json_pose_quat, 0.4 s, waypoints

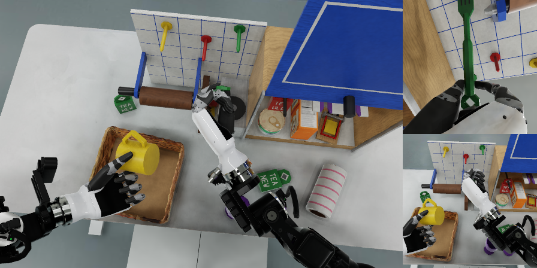R 465 -8 216, 99 -13 -4, 14 96 26, 11, tips -3 147 195, -4 163 211, -19 118 166, -41 124 160, -62 131 156. L 311 141 156, 75 -59 29, 13 -31 -94, 63, tips 12 106 204, 12 185 213, 27 115 170, 49 119 164, 70 124 158. Camera 176 0 757, 32 3 -95, 13 -99 1
{"right": {"position": [0.465, -0.008, 0.216], "rotation": [0.690, 0.140, 0.709, 0.046], "gripper": 0.011, "thumb": [-0.003, 0.147, 0.195], "index": [-0.004, 0.163, 0.211], "middle": [-0.019, 0.118, 0.166], "ring": [-0.041, 0.124, 0.160], "little": [-0.062, 0.131, 0.156]}, "left": {"position": [0.311, 0.141, 0.156], "rotation": [0.292, -0.302, 0.512, -0.750], "gripper": 0.063, "thumb": [0.012, 0.106, 0.204], "index": [0.012, 0.185, 0.213], "middle": [0.027, 0.115, 0.170], "ring": [0.049, 0.119, 0.164], "little": [0.070, 0.124, 0.158]}}

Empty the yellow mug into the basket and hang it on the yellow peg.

{"right": {"position": [0.466, -0.009, 0.217], "rotation": [0.693, 0.140, 0.706, 0.043], "gripper": 0.000}, "left": {"position": [0.313, 0.151, 0.154], "rotation": [0.239, -0.414, 0.427, -0.767], "gripper": 0.019, "index": [0.012, 0.184, 0.214]}}
